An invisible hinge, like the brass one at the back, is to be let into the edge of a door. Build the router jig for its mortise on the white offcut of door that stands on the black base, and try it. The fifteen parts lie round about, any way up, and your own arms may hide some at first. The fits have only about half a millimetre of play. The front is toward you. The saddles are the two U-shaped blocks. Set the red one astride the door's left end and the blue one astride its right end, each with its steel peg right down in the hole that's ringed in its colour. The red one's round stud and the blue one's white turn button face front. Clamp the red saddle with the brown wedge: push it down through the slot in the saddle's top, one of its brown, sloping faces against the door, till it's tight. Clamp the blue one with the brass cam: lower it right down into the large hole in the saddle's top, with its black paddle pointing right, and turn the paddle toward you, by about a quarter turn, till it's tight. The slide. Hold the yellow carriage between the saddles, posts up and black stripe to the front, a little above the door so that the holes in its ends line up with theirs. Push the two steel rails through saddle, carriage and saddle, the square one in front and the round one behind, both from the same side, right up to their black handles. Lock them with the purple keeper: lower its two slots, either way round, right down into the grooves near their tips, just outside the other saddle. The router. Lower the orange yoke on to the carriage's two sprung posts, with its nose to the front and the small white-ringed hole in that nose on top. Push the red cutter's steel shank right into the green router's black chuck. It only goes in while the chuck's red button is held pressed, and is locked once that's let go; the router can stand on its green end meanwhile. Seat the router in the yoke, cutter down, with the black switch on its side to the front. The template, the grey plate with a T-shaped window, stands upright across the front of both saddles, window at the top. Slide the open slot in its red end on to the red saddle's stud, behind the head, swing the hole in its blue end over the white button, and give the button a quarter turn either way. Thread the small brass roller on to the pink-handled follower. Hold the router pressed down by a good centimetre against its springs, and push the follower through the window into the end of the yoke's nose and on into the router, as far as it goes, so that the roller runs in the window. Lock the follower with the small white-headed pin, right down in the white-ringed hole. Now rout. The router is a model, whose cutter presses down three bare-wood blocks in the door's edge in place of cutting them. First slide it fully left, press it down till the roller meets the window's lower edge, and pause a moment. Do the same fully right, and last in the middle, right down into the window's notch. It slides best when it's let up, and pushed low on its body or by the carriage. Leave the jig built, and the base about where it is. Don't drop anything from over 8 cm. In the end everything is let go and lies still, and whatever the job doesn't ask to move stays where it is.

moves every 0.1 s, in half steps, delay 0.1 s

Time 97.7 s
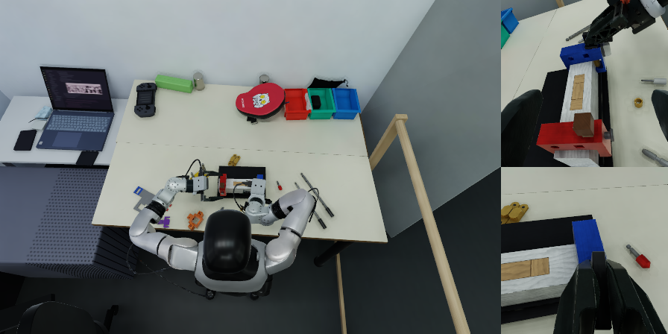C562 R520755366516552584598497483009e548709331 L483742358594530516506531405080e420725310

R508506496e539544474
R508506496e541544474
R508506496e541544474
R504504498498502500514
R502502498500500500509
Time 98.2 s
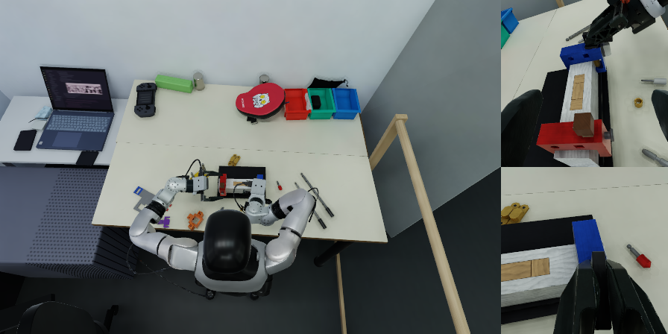C562 R520755366516552584598497482010e548708331 L483742358594530516506531405080e420725310

R500502500500500500505
R494500502
R494500500
R494500500
R494500500
R494500500
R494500500
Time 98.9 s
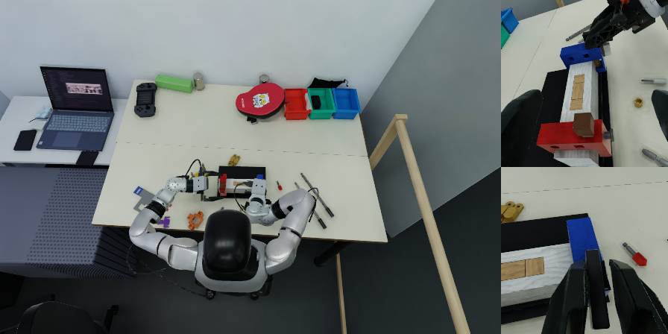C562 R521756366518552583598497481018e547707332 L483742358594530516506531405080e420725310

R494500500
R491482486 L490506508503504516500
R487464471 L481510519507508532500
R483460475502488508500 L471518525508510544500
R487474481501482512500 L467526525506510546500
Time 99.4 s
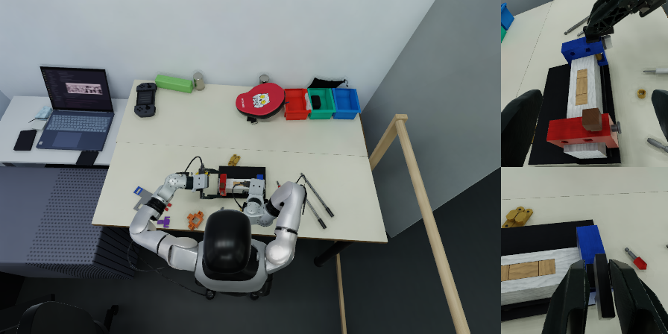C562 R518751365517550585598495483018e540700334 L482742360592536514501534406080e420724311

R482480507505470516500 L467528525506510548500
R459474526511456518500e567490479 L467526525506512548500
R460478542513450515500e581494470 L467526525506512548500
R454478550515446513500 L465526526506510546500
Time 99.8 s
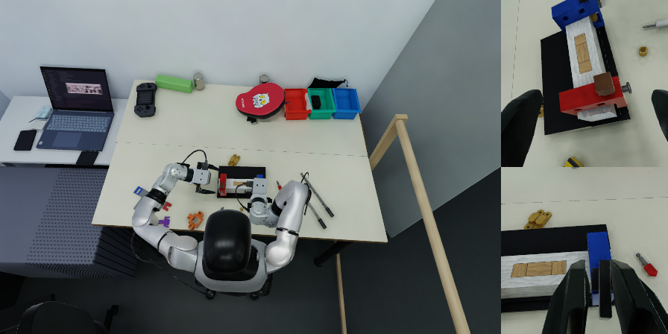C562 R517748365503550586600503494018e541694332 L477745364580559510484537409080e423719317

R457480560514444509500 L465526526508510548500
R471484567512448505500 L465524526508510548500
R487486573512448501500e547506472 L465522528508512548500
R493488572512448499500e539516476 L465522528508512548500
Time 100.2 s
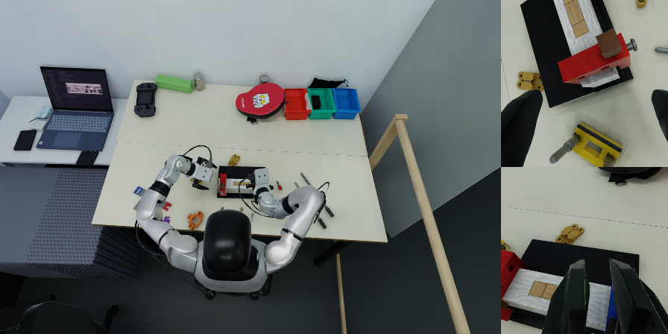C562 R513746376472543586596509527018e553694327 L471748369560580509466535413080e427716323

R503490560508446496500 L463520528508512548500
R508486548506446494500 L463520528508512548500
R529488515498452492500 L463518528508512548500
R542490488490454490500e535498466 L461518528508512548500e529472521
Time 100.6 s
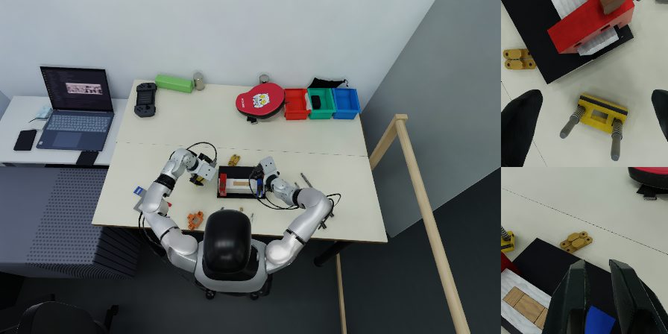C562 R515747386449543575584506554018e559695323 L467751373538592509451528418080e431713327

R542490456484462493500e542494452 L463514526508510544500e525472519
R529484441484466495500 L469514521506508538500
R513482437484472497500 L473516517505506532500
R502486452488478499500 L479508513505504524500
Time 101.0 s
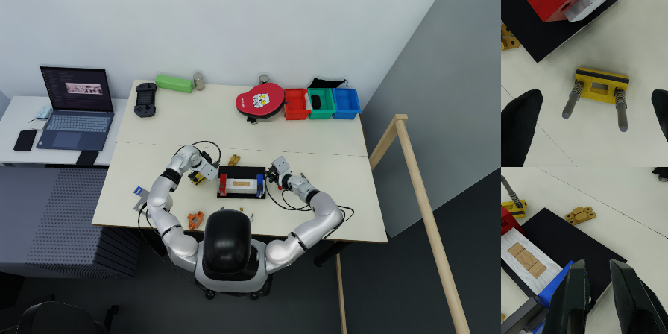C562 R525747380441552561575509565018e565694316 L463753377518598511440520422080e436709330

R502490458490484500500 L481504515505504524500
R500488462492486502500e517502471 L483502517505506524500
R500484466494488504500e517504469 L481504517505506524500
R495482472496486504500 L481502513505504520500e514482505
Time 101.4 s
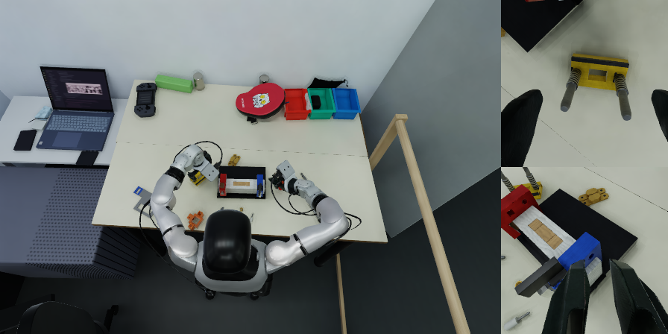C562 R529747371437558552571515569018e568693310 L460755379504599513435512425080e438709332

R491480478498486504500 L484500511505504518500e512480505
R491484488500490502500 L488500507503502512500
R488484497502492502500 L488506507501502512500
R486486501504494502500 L489502513503504516500
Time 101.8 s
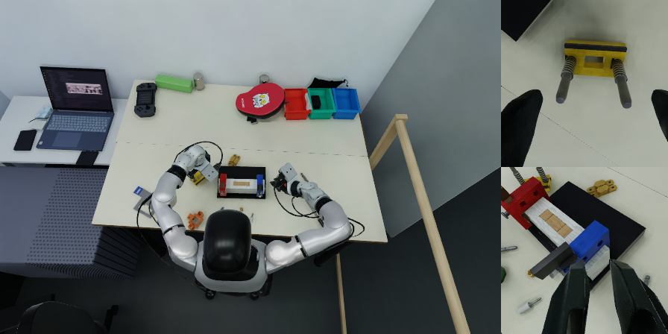C562 R529746368435559548569519570018e569693306 L457756380496599515432508427080e440707333

R488486501504494502500 L485500517505504520500
R488486503504494502500 L479498517507504524500
R490484504506494502500 L481498515507504522500
R490488502504494502500 L487496513505502516500
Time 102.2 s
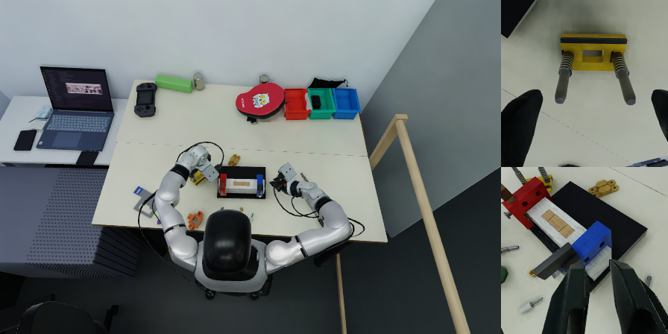C562 R529746367435559548568519571018e569693306 L456757382489598515430503429080e442707334

R494492502 L490496508504500508500
R496494502 L492494506
R498496502 L494494506
L494494506
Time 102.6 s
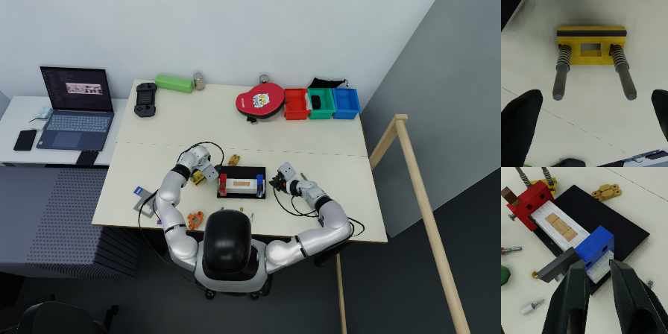C562 R528745368433558547566518572018e569692307 L455758382485597517429501430080e443707334

L494494504
L494496504
L496496502
L498498502
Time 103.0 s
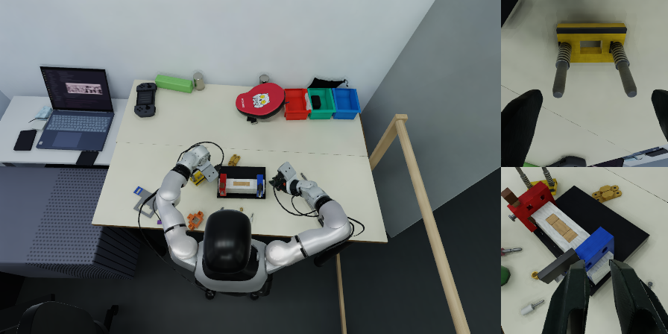C562 R528745368433558547566518573018e569692307 L455757383483597518429501430080e443707334

hold
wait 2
L498516502
L496530504
L492536504
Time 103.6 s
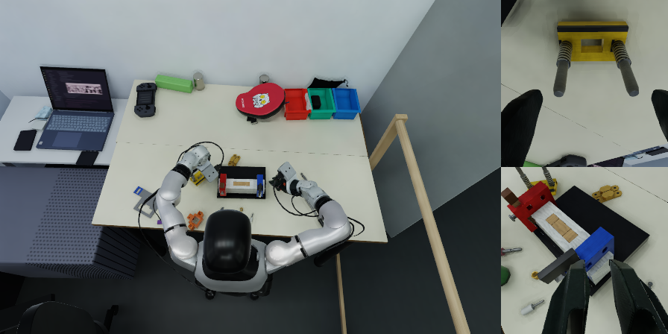C562 R528745368433558547566518573018e569692307 L455758383483597518429501430081e444707334

L492532504
L494526502
L494520500
L494518500
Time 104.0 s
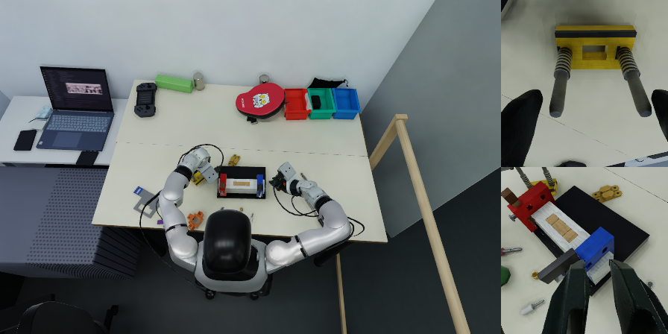C562 R528745368433558547566518573018e569692307 L454763384483597519429501430081e445710335

L496518500
L496520500
L494522500
L494518498
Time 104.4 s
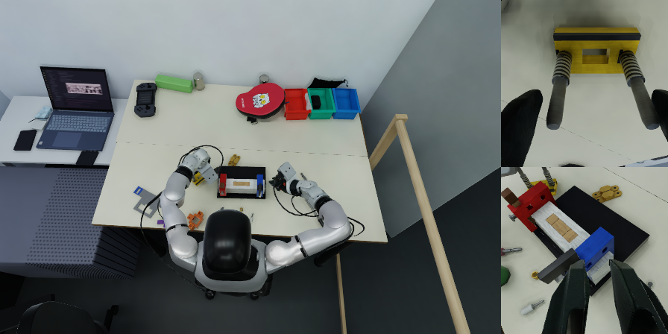C562 R528745368433558547566518573018e569692307 L454766385483597519429501430081e446711335

L494510498
L496506498
L496504498
L498504496
